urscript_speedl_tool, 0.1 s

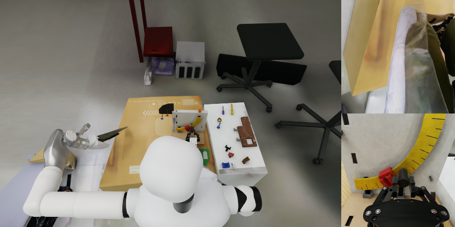R 123 1179 661, 1 1 100, 100 -7 -1, 20. L -406 1137 527, 47 86 21, 83 -51 23, 70. Camera 1250, -1 83 56, 100 1 0

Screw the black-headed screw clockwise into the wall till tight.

speedl(in_tool([0.000, 0.000, 0.000, -0.03, -0.02, 1.88]), a=5) # right
rq_move(255) # right
speedl(in_tool([0.000, 0.000, 0.000, 0.00, 0.00, 0.00]), a=5) # left
rq_move(0) # left
